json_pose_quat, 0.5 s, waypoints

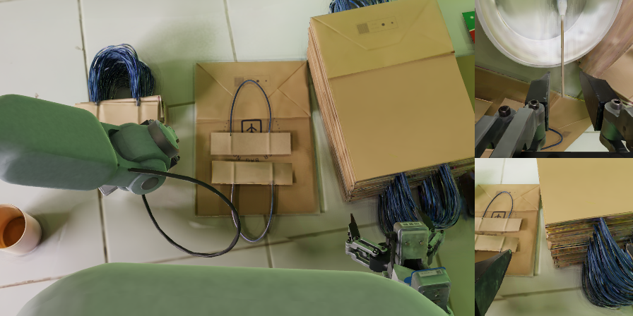R 288 -219 219, 78 10 -61, 14 -99 2, 101. L 437 157 62, 38 -1 -93, 74 61 30, 27. Camera 91 3 1196, 27 1 -96, 5 -100 0
{"right": {"position": [0.288, -0.219, 0.219], "rotation": [0.022, -0.895, -0.069, -0.440], "gripper": 0.101}, "left": {"position": [0.437, 0.157, 0.062], "rotation": [0.174, 0.434, 0.880, 0.082], "gripper": 0.027}}

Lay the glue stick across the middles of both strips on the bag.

{"left": {"position": [0.440, 0.157, 0.057], "rotation": [0.176, 0.433, 0.880, 0.080], "gripper": 0.000}}
